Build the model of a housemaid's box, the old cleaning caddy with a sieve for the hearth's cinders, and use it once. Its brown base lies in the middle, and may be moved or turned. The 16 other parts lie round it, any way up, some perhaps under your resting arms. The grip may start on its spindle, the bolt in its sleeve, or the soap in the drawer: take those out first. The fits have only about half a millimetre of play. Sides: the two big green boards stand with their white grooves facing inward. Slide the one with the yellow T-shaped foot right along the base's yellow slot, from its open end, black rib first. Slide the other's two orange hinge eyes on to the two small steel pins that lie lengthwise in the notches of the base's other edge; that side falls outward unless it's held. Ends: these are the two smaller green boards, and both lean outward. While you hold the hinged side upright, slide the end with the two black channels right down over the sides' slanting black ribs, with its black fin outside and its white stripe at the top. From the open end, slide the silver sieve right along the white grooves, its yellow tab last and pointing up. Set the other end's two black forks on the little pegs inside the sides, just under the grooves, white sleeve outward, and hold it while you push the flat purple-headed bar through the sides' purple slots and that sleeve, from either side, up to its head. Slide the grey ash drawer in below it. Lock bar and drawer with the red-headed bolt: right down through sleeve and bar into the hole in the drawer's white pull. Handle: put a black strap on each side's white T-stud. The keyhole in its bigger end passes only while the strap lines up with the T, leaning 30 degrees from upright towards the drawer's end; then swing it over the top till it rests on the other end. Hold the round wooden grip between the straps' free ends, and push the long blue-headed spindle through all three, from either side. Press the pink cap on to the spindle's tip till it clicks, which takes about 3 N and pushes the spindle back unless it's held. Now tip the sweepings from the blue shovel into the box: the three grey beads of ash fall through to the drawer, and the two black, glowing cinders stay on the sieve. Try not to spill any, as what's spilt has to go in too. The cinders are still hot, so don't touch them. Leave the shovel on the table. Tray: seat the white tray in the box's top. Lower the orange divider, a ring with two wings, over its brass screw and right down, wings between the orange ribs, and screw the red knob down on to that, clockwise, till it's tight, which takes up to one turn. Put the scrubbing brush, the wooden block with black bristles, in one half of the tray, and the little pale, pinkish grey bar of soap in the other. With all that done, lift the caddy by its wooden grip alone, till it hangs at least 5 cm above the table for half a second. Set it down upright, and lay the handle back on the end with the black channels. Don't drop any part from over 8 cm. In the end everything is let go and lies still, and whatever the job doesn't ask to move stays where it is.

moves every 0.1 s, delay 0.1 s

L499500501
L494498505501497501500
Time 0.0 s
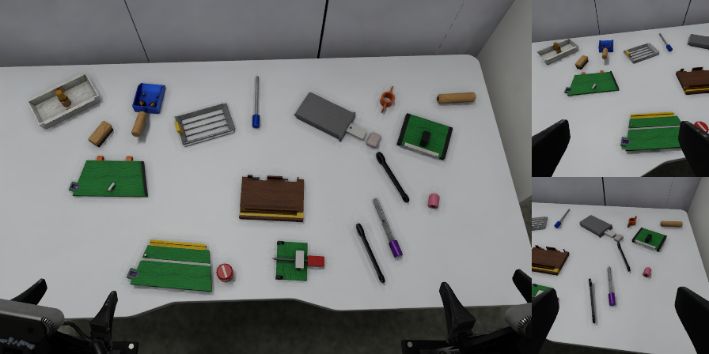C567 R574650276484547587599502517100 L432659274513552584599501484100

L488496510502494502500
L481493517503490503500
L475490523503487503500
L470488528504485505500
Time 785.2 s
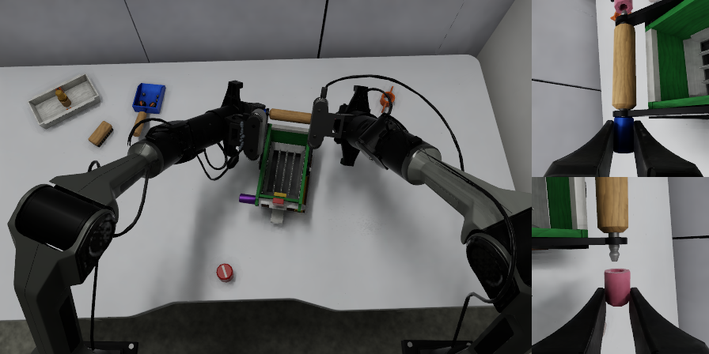C567 R536687360483579558514443581020 L498686367562554557489578438017

R499501499500500499490
hold
hold
hold
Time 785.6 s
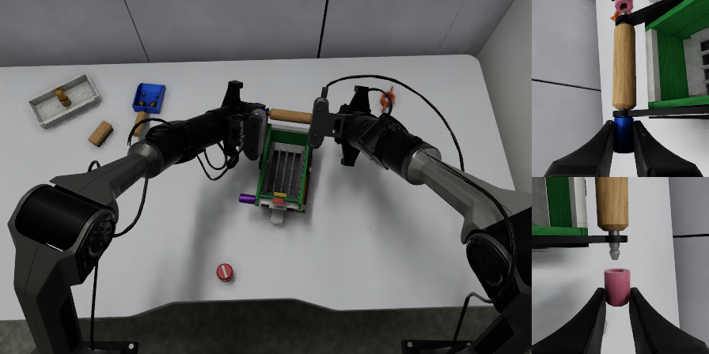C567 R536687360484579558514443581020 L498686367562554557489578438017

R498500499
hold
hold
hold
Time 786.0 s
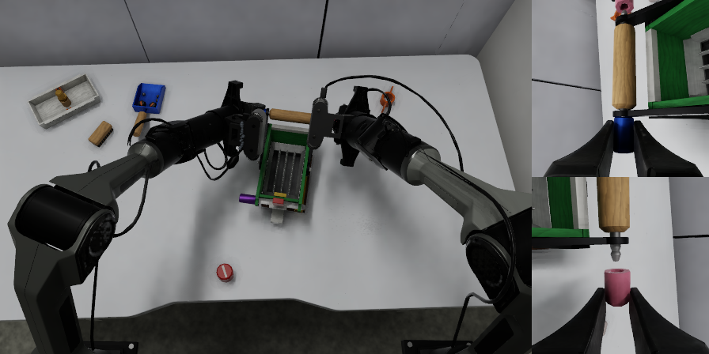C567 R536687360484580558514443581020 L498686367562554557489578438017

hold
R498500500
R496499499501499501490
R494498499
R493498499
R494498500
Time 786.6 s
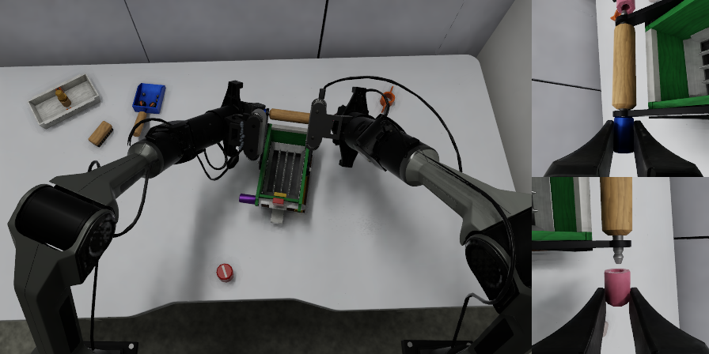C567 R535687360483580558514443581020 L498686367562554557489578438017

R497498501
R499498501
R499498501
R499498501
R499498502
R499498501
R499498501
R499498501
R499498501
R499498501
R499498501
R499499501
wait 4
R498500501
R498500502
R497500502
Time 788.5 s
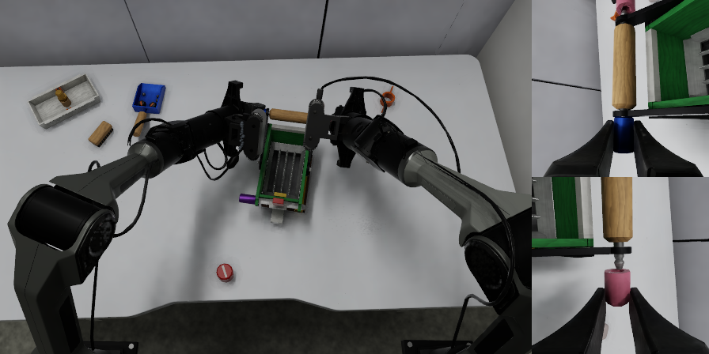C567 R534686359483579559514443581020 L498686367562554557489578438017

R496500502
R495500502
R496502501
R496502501
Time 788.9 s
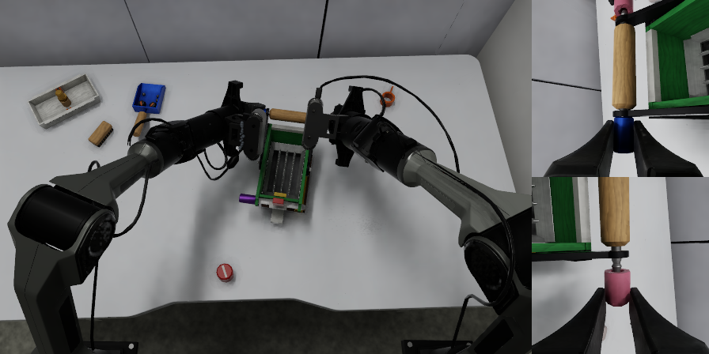C567 R533686360483579559514442581020 L498686367562554557489578438017

R495503501
R494502501
R494502501
R495502501
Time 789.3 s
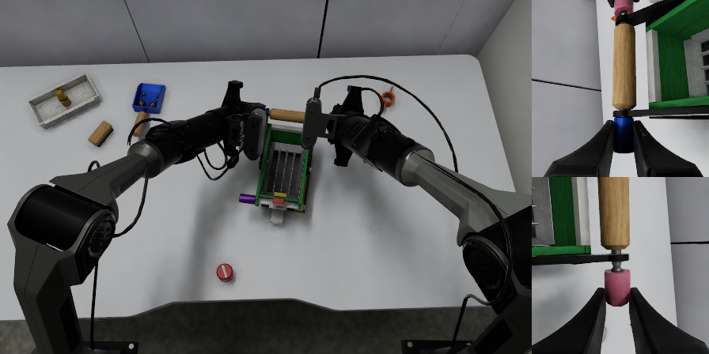C567 R533686360483579559514442581020 L498686367562554557490578438017

R496502501
R496502500
R497501500
R497502500
R497502500
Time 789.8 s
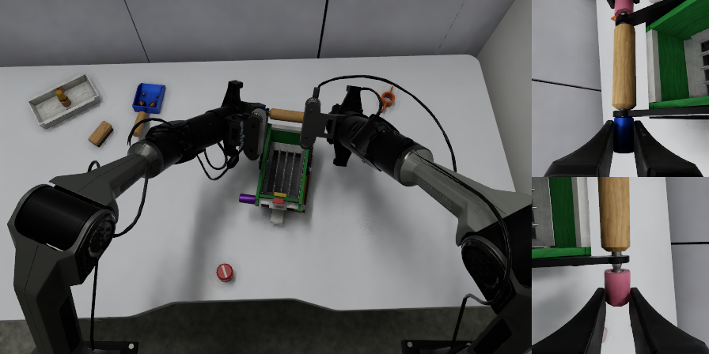C567 R532686360483579559514442581020 L498686367562554557490578438017

R497502500
R497502501
R496502500
R497501500
R498501500
R498502501
R498502501
R499501500
R499502500
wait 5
R497501501
R494501501500499500490
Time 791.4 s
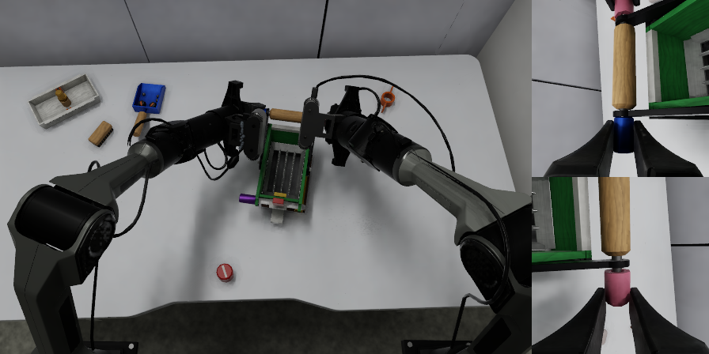C567 R532686360483579559514442581020 L498686367562554557489578438017

R492500501
R491499501
R489499501
R487498501 L502499499
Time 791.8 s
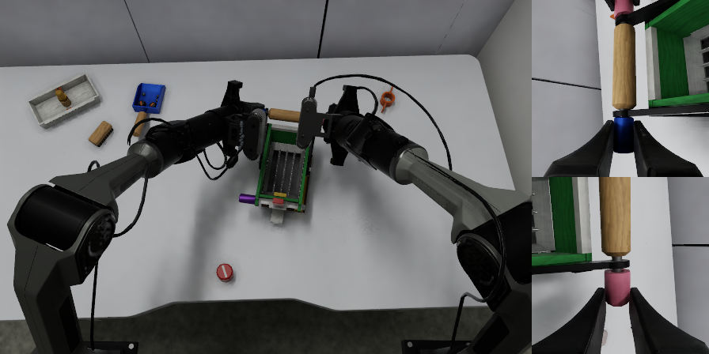C567 R531686361484579559513443581020 L497686367562554557489578438017

R486498501 L502499499
R485498501 L502499499
R488498501
R488498500501498502490 L502499499
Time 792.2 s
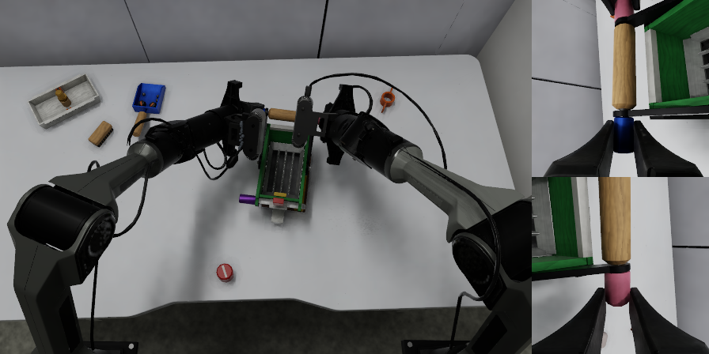C567 R530686361485580558513443581020 L497686367562554557489578438017

R489498500501497502490 L502499499
R489498500501497502490 L502499499
R489498500501497502490 L502499499
R489498500501498502490 L502499499
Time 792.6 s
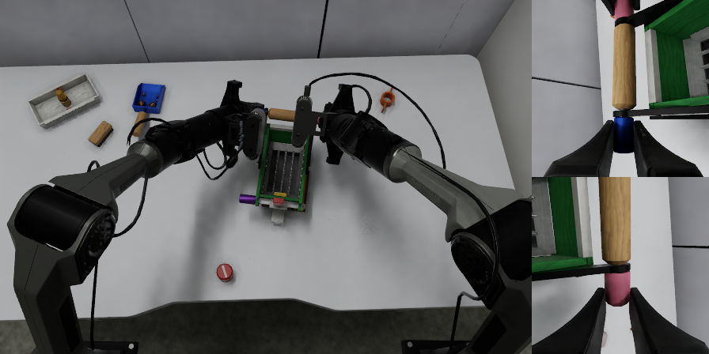C567 R530686361485580558513443581020 L497686367561554557489577438017

R489498500501498503490 L502499499
R489498500501498503490 L502499499
R489498500501497502490 L502499499
R489498500501497502490
R489498500501498503490
R489498500501498503490
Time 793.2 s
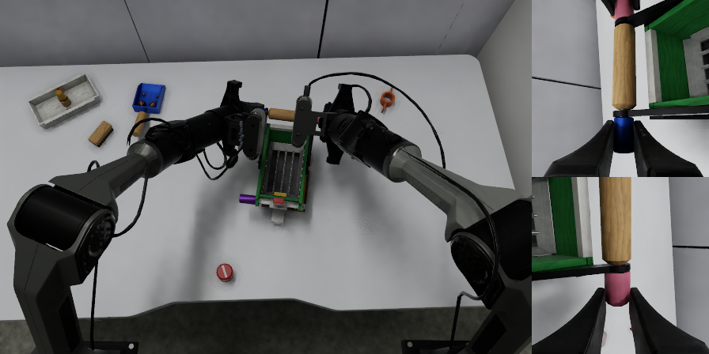C567 R530686361485580558513443581020 L497686367561554557490577438017

R489498500501498503490
R492498500502498503490
R496498500502498503490
R498498500502498503490
R500498499501498503490
R502498499501498502490
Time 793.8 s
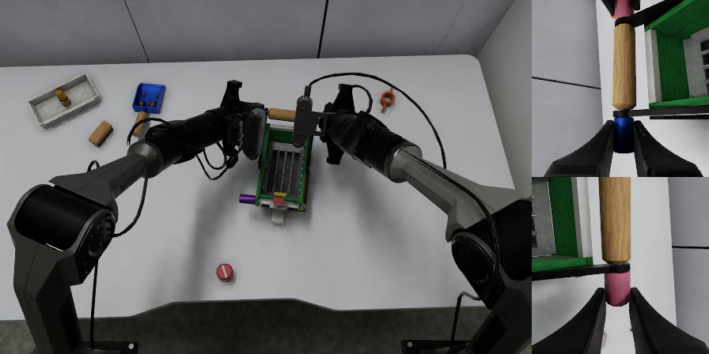C567 R530686361484580558513443581020 L497686367561554557490577437017

R505498498
R507498498
R509499498
R508500499
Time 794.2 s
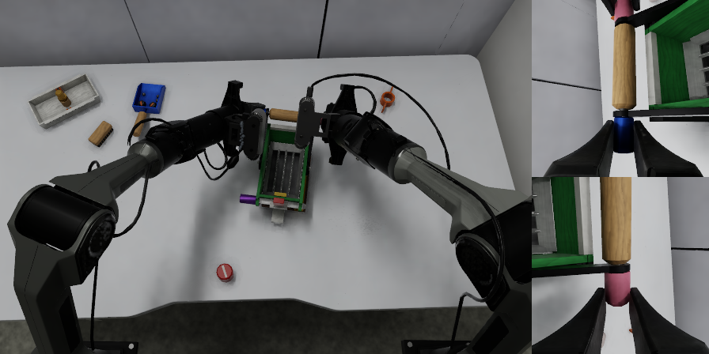C567 R530686361483579559512443581020 L498686367562554557490577437017

R506500499
R505500499 L498501501
R505500499 L498501501
R505500499 L498501501
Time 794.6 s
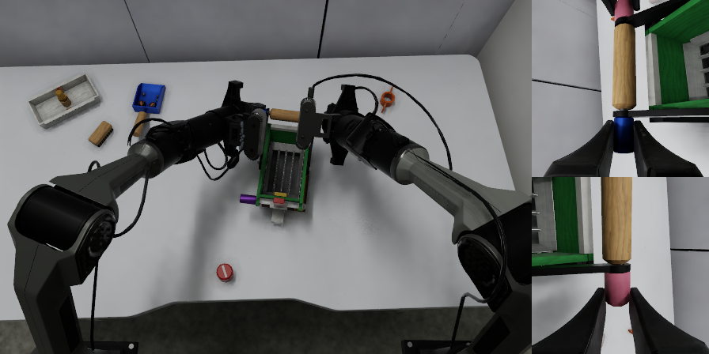C567 R530686361482579559511442581020 L498686366562554557490577437017

R505500499 L498501501
R505500499 L498501501
R505500499 L498501501
R504501499 L498501501
R503501499 L498501501
